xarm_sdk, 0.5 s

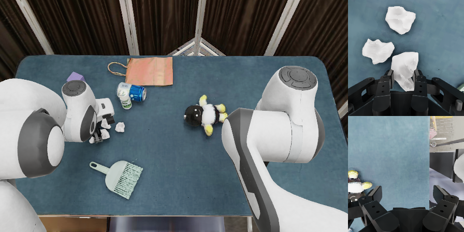R 322 -261 304, -4 0 -100, -100 2 4, 85. L 469 262 23, -1 1 -100, -92 -40 1, 31. Camera 12 -42 1079, 46 1 -89, 4 -100 1
right.set_servo_cartesian([322.5, -261.5, 303.9, 177.6, 0.0, -91.0])
right.set_gripper_position(850)
left.set_servo_cartesian([468.7, 261.8, 22.5, 179.4, 0.6, -66.4])
left.set_gripper_position(311)

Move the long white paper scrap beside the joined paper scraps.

left.set_servo_cartesian([463.3, 356.6, 77.6, 179.7, 0.3, -65.9])
left.set_gripper_position(4)
